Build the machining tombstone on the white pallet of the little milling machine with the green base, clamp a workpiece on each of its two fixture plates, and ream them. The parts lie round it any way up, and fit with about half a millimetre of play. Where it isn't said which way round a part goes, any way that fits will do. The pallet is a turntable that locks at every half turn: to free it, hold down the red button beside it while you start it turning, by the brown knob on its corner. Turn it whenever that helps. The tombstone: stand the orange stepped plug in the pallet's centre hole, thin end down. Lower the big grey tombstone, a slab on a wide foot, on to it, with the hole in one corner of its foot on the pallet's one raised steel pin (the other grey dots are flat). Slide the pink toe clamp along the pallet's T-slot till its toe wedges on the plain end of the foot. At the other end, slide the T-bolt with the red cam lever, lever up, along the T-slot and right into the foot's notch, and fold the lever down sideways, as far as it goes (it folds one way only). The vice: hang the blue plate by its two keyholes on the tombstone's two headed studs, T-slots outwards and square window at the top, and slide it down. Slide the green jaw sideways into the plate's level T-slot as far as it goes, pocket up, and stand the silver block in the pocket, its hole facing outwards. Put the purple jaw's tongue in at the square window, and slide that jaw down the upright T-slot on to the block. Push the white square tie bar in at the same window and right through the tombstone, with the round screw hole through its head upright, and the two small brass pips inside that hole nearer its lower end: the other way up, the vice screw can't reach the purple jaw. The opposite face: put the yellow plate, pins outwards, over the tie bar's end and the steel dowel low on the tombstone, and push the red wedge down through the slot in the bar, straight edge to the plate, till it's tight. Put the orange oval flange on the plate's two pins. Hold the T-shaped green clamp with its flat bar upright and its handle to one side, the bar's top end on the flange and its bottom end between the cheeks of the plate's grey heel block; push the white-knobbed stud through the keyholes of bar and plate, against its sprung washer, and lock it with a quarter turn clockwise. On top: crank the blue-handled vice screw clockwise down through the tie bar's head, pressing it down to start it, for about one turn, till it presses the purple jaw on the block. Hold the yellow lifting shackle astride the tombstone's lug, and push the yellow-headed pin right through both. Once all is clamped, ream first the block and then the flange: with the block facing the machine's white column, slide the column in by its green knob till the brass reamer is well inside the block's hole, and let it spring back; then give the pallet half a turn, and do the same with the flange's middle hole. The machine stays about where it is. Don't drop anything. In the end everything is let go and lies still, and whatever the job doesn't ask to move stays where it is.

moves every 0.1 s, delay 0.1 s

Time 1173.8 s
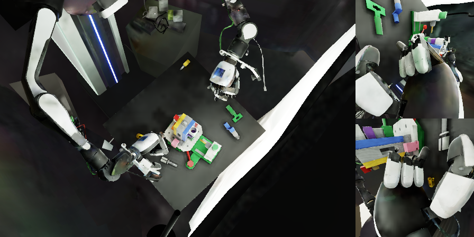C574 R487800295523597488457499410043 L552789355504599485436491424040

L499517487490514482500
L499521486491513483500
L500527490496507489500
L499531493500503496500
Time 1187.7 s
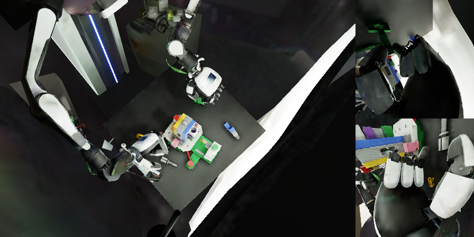C574 R487800295523597488457499410042 L523797352474569432595505468012

L506495500
L506495500
L505497500
L503498500
L502499500
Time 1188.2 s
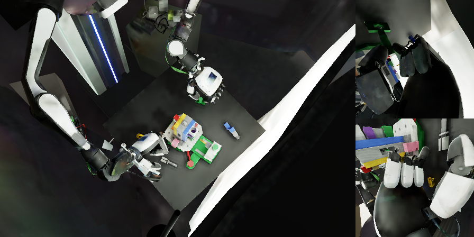C574 R487800295523597488457499410042 L524796352475569432595503469012

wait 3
L501501501493499502492
L502502503486498505492
L502505507493499503492
L501507507
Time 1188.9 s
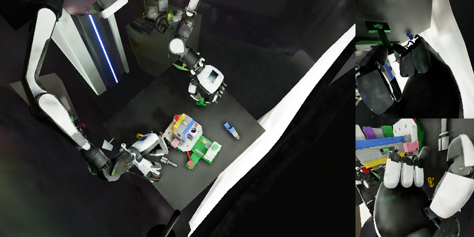C574 R487800295523597488457499410042 L526796352476560424596503471012

L499502501
L498502500
L498502500
L498501500
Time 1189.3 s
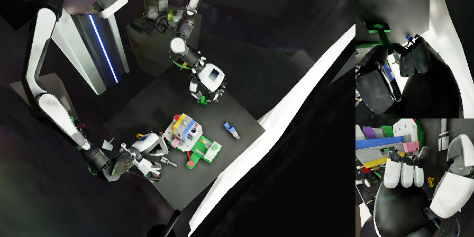C574 R487800295523597488457499410042 L526796353476560424596503472012

L498501500
L498501500
hold
L499502500
L499503500
L499502500500500500514
L499501499500500500508
hold
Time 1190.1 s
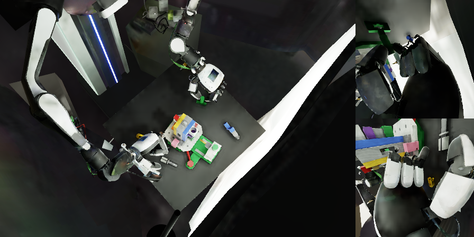C574 R487800295523597488457499410042 L526797353475560424596503471013

hold
hold
hold
L500500500500500500528
L500500500500500500528
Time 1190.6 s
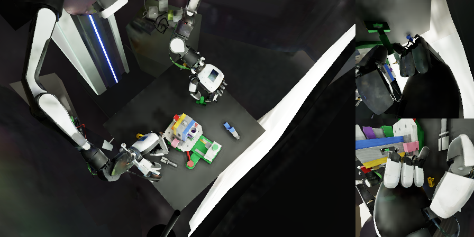C574 R487800295523597488457499410042 L526797353475560424596503471018

L500500500500500500521
L500500500500500500513
L500500500500500500509
L501500501500500500507
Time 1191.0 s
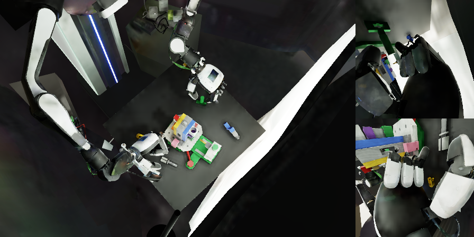C574 R487800295523597488457499410042 L526797353475560424596503471034

L501500500500500500505
L500500500500500500505
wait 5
L502489505
L503477510
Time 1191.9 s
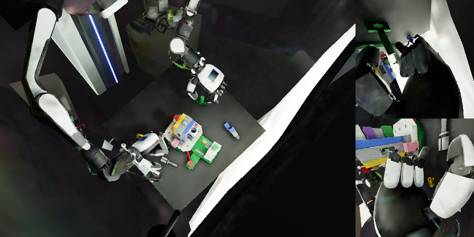C574 R487800295523597488457499410042 L525797353475560424596503471036

L505467512501505495500
L506464513502510490500
L503474508506516486500
L500484503509519483500
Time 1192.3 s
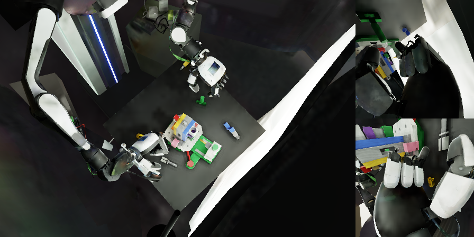C574 R487800295523597488457499410042 L527787358474566430592495461036

L497491498510521482500
L494494496510521482500
L494495496510521482500
L494495496510520481500
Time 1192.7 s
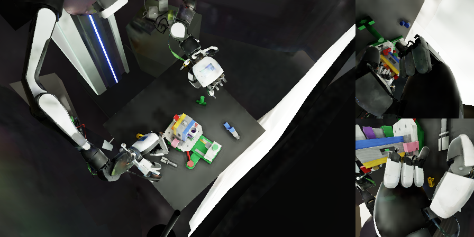C574 R487800295523597488457499410042 L527783358476582449573481435036

L494496496510520481500
L494496495510520481500
L493497495509520480500
L493497495509520480500
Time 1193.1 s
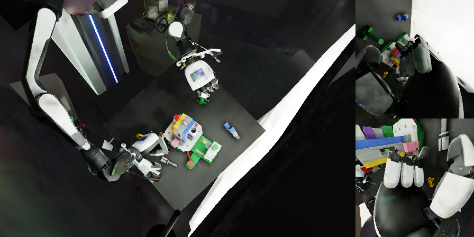C574 R487800295523597488457499410042 L526781357493594468542473413036

L492498496509520480500
L493498497509519480500
L494498497509519479500
L494499497508519479500
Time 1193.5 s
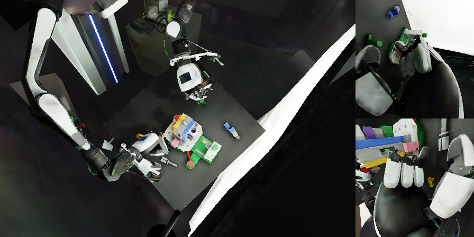C574 R487800295523597488457499410042 L525780356514597478513477404036

L494501497508519480500
L495503497509519480500
L497508498509516481500
L499512498508514483500
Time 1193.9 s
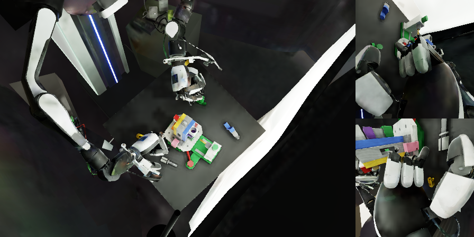C574 R487800295523597488457499410042 L523780354541590483478491403036

L502520498506509490500
L504525498504504496500
L503517498503501498500
L501506498
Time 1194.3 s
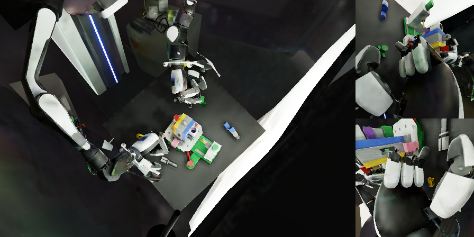C574 R487800295523597488457499410042 L524788354548587486470501404036

L499500498
hold
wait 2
R501505500499500497500 L501505499499500501495
R501510500498499495500 L502511500499500501495
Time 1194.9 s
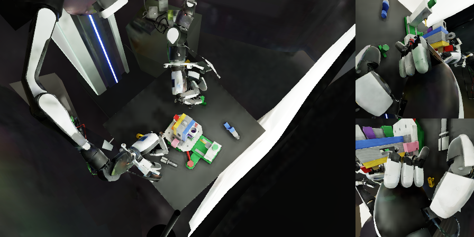C574 R487800295524596488457499410042 L524788354547587485470500405036

R500516500498500495500 L504514500
R501517502499500496500 L504514500
R500513503 L503508500
R501510503499500498500 L503507500
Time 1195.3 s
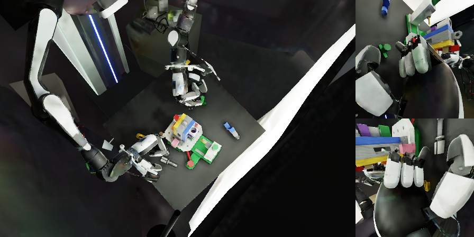C574 R487805294531594485458500409042 L525792353547587485470499405036

R502508502499499496500 L503507500
R501509502499500497500 L503508500
R500509501 L502506500
R500507502500500500483 L501504500501500499487
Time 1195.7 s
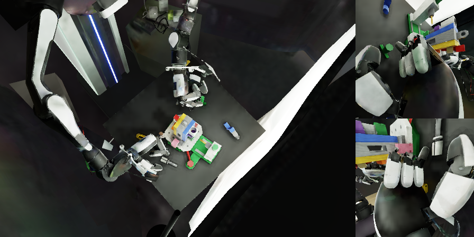C574 R487807295535592484458500409042 L526795353547587485470499405036

R501505501500500500483 L501502500500500499487
R501506502500499500465 L500501500500500500470
R501507502500499500473 L501500501500500500476
R500505502501500500488 L501500501500499500489
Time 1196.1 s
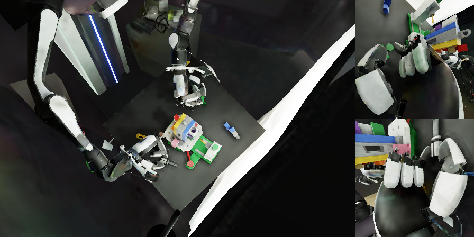C574 R488808294536592484458500409016 L526795353547587485470500405013

R500504502501500500488 L501500501500499500491
R500504503500500501488 L500500500500500501491
R499504503 L500500500500500500491
R499503501
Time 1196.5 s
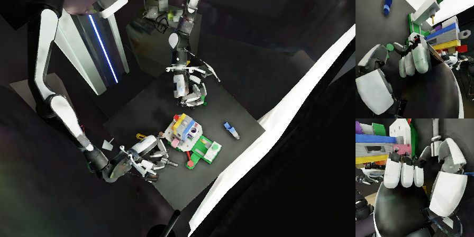C574 R488808294537592484458501409016 L526795353547587485470499405013

R499503500
R499503500
R499503501
R500503501
R499502500
R499502500
R499502501
R499502501
L500488500
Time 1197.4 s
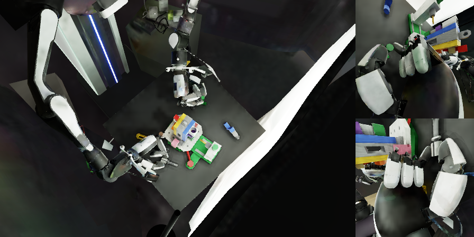C574 R488808294536592484457501410016 L526795353547587485470500405013

L500476500
L503466501494494507491
L509463503488487514491
L514465505485483516491
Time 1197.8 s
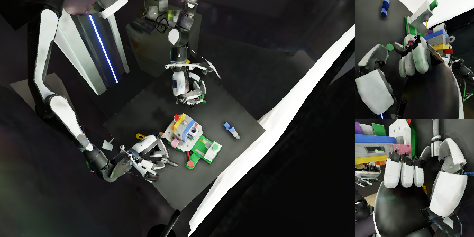C574 R488808294536592484457501410016 L526786353539590483478491403013

L516468506485482517491
L515472507485483518491
L514475506484483519491
L513477506484484519491
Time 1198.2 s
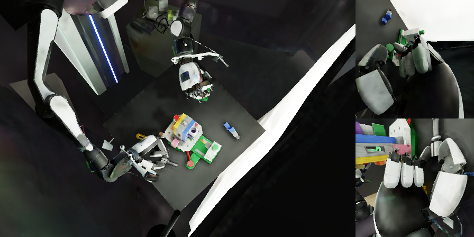C574 R488808294536592484457501410016 L529777355521594473503472404013

L511479506484485519491
L509482505484486520491
L507484505484486520491
R500491500 L504488504485487521491
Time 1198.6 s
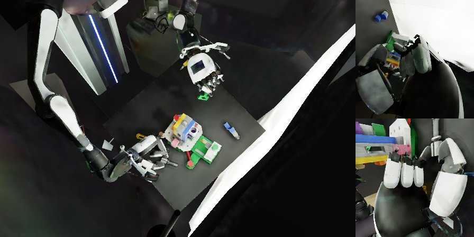C574 R488808294536592484457501410016 L532770356499589455533458416013

R500479500 L501490503485488521491
R498462506502499495490 L495495501486489522491
R498447511503499489490 L490499500486490523491
R494442520503502486490 L481508497489492525491
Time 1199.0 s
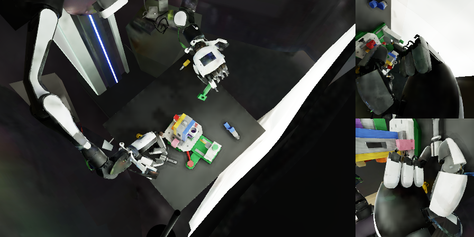C574 R487804298535592485459501409016 L530767356480574436560457432013

R490444528503504487490 L474516495491493526491
R484455539503507491490 L463526490495496525491
R482462545502509493490 L453534485499499524491
R479475550502512498490 L449539481502502521491
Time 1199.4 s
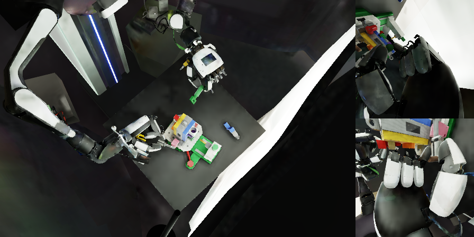C574 R485788311547587484455509411016 L520774354464556426579476443013

R477486553502513502490 L451541478504503517491
R479499555501512507490 L460540475505502513491
R481508556501511510490 L465539472504502510491
R492516546500508510490 L486525474502501505491
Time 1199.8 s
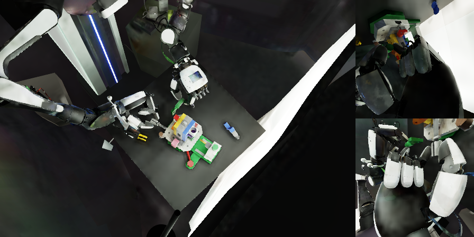C574 R478786330539589476440505420016 L504789347450551430581497441013

R502523537501505510490 L505513477501500502491
R514515514501503506490 L511503486
R523504500 L509499493
R520494494500500496490 L502499498
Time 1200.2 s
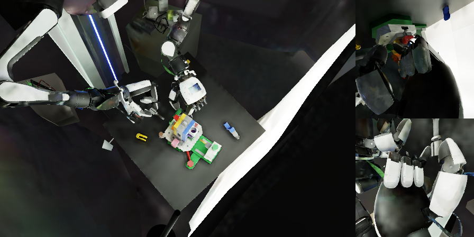C574 R478795341525594475435497424016 L504794340449550430581501441013

R511494494500501496490
R504495498
R503495498
R503495498
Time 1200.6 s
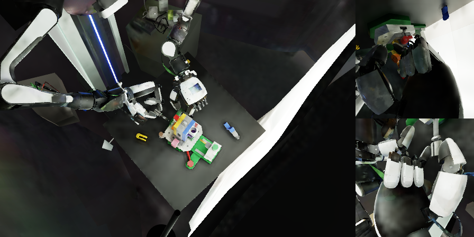C574 R481794340526593473435497424016 L504794340449551430581501441013

R503495498
R502496498
R502497499
R501498500
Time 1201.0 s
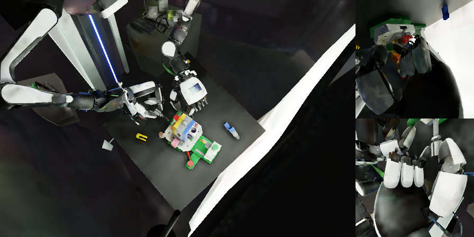C574 R481794340527593474435498424016 L504794340449550430581501441013

hold
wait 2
L502500499
L504500497499499501491
L505499497
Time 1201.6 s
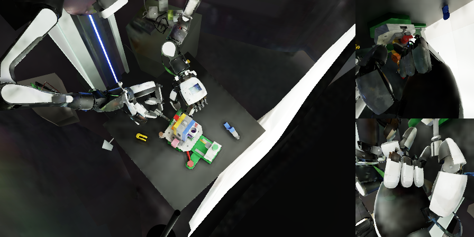C574 R481793340528593474435498424016 L505794339449550430581501441013

L503500499
hold
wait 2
L501501498
L502501497
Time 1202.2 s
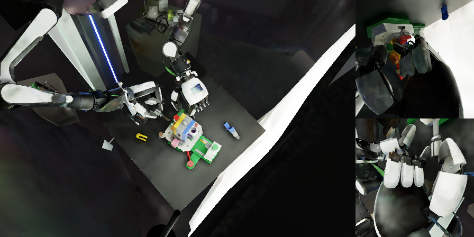C574 R481793340528593474435498424016 L505794339449550430581501442013

L503500498
L504500499
L504500498
L505499496
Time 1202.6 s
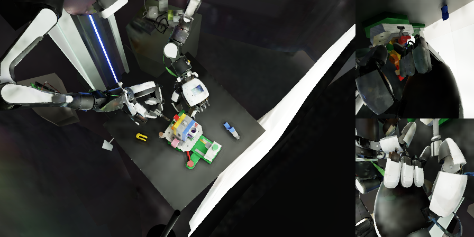C574 R481793340528593474435498424016 L506794338449549430581501442013

L504499497
L502499498
hold
hold
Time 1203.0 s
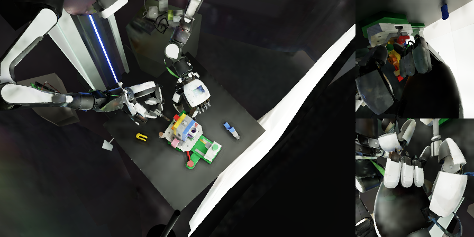C574 R481793340528593474435498424016 L507794338448550430581501441013

R503500498
R506500497
R507500496
R507500496
R507500497499499499490
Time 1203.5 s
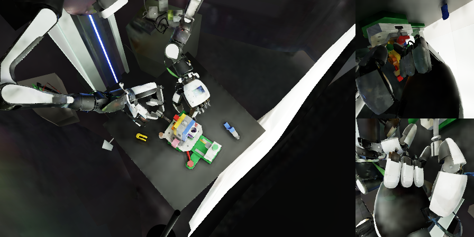C574 R483793338528593474434499425016 L507794337448550430581501441013

R507500497
R505501498
R503501500
hold
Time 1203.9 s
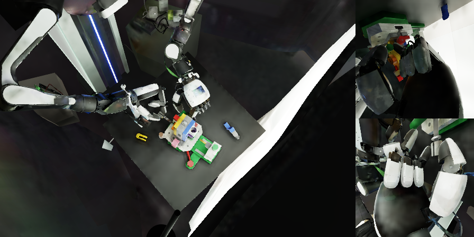C574 R485793337529592474435499424016 L507794337448550430581501441013

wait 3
L500499501
R501501500500499501490
L500498501
R502499499 L500498500
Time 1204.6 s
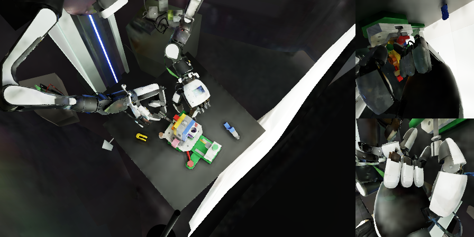C574 R485793337528593474435498424016 L507794337448549430581502441013

hold
hold
hold
hold
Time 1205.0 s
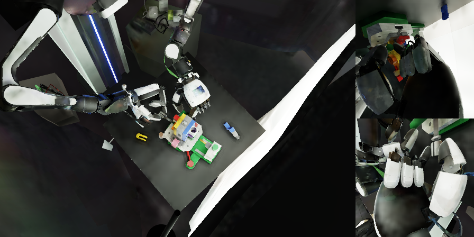C574 R486793337528592474435498424016 L507794337449550430581502442013

hold
hold
L499499500
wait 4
R500501498
R501501496
R502501497
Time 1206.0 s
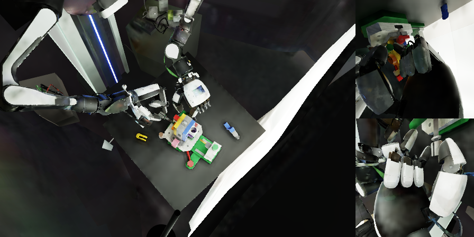C574 R486793337528592474435498424016 L507794337449550430581502441012

R504500500
R504499499
R503498498
R503500498
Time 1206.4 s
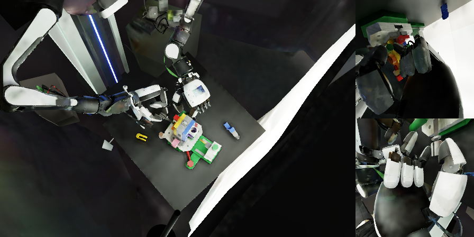C574 R487793336528592474435498424016 L507794337449550430581501441012

R503501497
R504502498
R504501499
R504500499
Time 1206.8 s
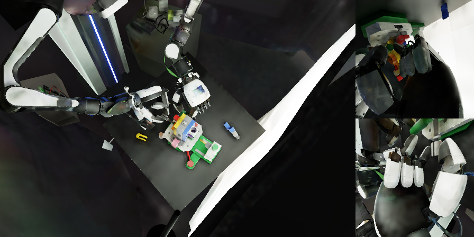C574 R488793335529592474436498424016 L507794337449549430581501441012

R503498499
R503500498
R503501497
R503502498
